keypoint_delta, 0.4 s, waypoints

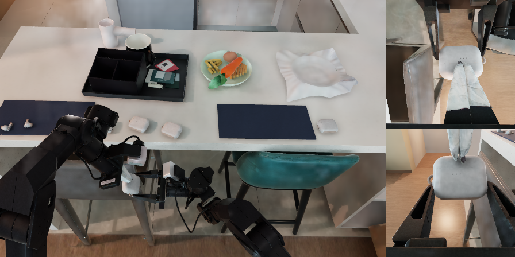R -140 748 371, -99 -10 -2, -2 0 100, 59. L -158 707 372, 42 91 1, 3 0 -100, 0. Camera 751, 2 79 61, 100 -2 0

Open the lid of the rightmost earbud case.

R500499500499500541502500460 L495503498501498501501498501
